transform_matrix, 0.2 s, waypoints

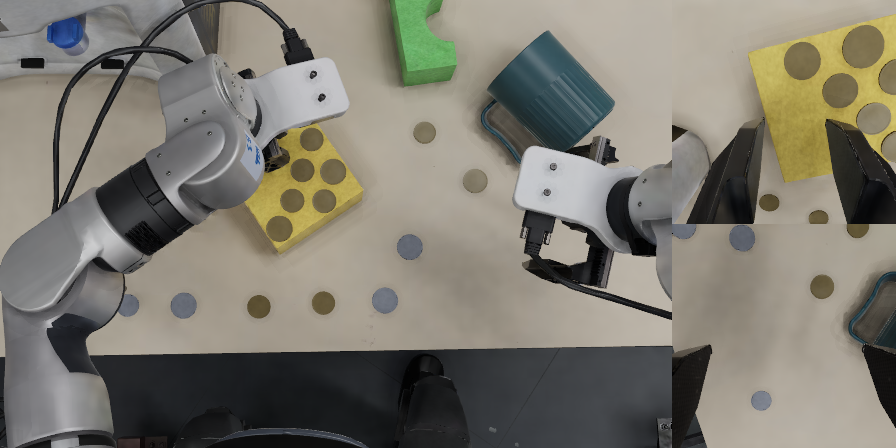R 276 -186 102, 9 42 -90, 98 -21 -1, 84. L 341 52 79, 10 -21 -97, -93 -37 -2, 34. Camera 138 -15 852, 16 1 -99, 5 -100 0
right matrix: 0.195 0.977 0.086 0.276 0.882 -0.213 0.420 -0.186 0.429 -0.006 -0.903 0.102; gripper: 0.084
left matrix: 0.360 -0.927 0.103 0.341 -0.903 -0.374 -0.214 0.052 0.236 -0.016 -0.972 0.079; gripper: 0.034

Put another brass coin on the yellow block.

right matrix: 0.194 0.977 0.087 0.276 0.883 -0.212 0.419 -0.187 0.428 -0.005 -0.904 0.102; gripper: 0.085
left matrix: 0.358 -0.930 0.084 0.318 -0.905 -0.368 -0.216 0.074 0.232 0.001 -0.973 0.079; gripper: 0.035
